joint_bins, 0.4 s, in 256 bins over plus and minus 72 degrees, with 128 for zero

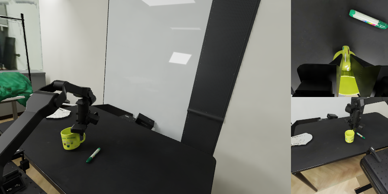R joints 25 153 131 -66 -2 82, 465 229 99, 4 5 -100, -83 -56 -6, 12. Camera -19 -372 553, 86 43 -27, 48 -87 13

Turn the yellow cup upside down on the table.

134 126 129 124 143 108 0
